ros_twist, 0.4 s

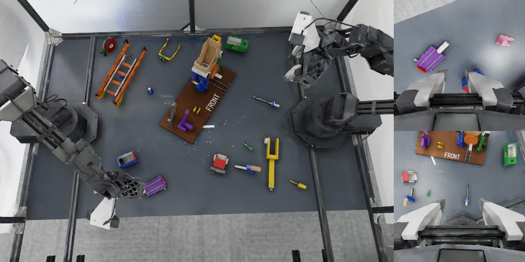R 72 -277 299, 18 46 -87, 93 -36 0, 61. L -216 224 94, 10 -1 -100, 28 96 2, 34. Camera -319 -13 968, 30 1 -95, -2 -100 -1

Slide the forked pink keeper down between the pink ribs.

right_twist: {linear: {x: 0.000, y: 0.000, z: 0.000}, angular: {x: 0.00, y: 0.00, z: 0.01}}
right_gripper: {position: 0.062}
left_twist: {linear: {x: -0.038, y: 0.109, z: -0.018}, angular: {x: -0.07, y: -0.30, z: -0.32}}
left_gripper: {position: 0.034}
